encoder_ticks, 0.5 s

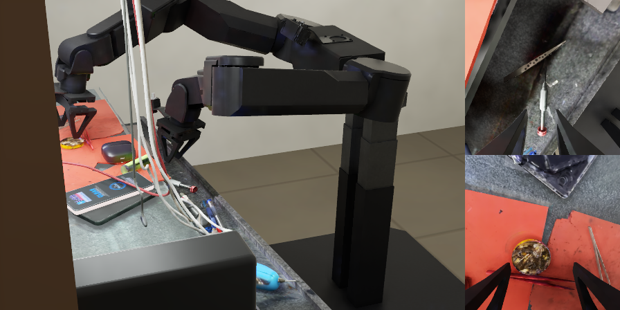R joints -107 12 114 -61 -114 -25 73, 722 -84 49, 18 -1 -98, 32 -94 7, 74. L joints 103 -18 -107 114 102 39 -58, 502 -10 -21, 22 -16 -96, -82 -57 -9, 32. Torso joints 220. Base. Camera 845 1441 649, -29 -86 -41, -95 32 0
830,2187,3341,1355,752,1765,2879,74,3215,1847,833,3350,3213,2488,1389,32,220,0,0,2048

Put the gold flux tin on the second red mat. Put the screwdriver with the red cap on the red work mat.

829,2180,3335,1352,746,1764,2879,74,3194,1852,814,3350,3197,2492,1406,32,220,0,0,2048
